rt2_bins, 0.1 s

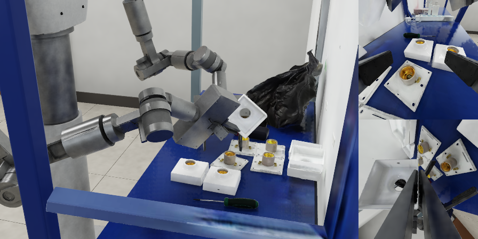R 521 35 135, 48 72 -50, -63 -12 -77, 1. L 489 61 67, 21 -87 -45, -97 -22 -1, 94. Camera 635 -953 604, -24 88 -41, 97 26 0

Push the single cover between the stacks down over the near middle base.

0 128 115 132 152 141 112 255 128 128 128 128 128 128 1
